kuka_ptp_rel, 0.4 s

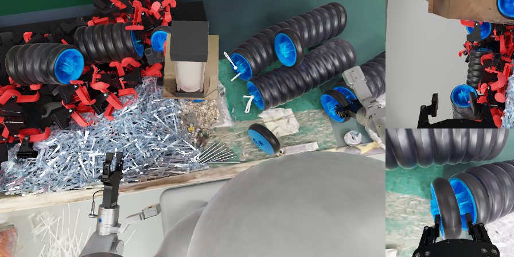R joints -58 75 23 -113 64 35 -20, 335 -480 123, 51 -21 -84, 19 -92 35, 42. L joints 47 39 12 -97 60 -4 62, 269 272 204, 94 -25 24, 20 -19 -96, 53. Camera 115 74 944, 26 -4 -96, -17 -99 0

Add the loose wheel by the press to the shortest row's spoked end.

R: PTP_REL {A1 9.96, A2 -1.21, A3 -11.01, A4 -2.59, A5 1.63, A6 2.01, A7 -15.16}
R: GRIP(48.1)
L: GRIP(53.4)
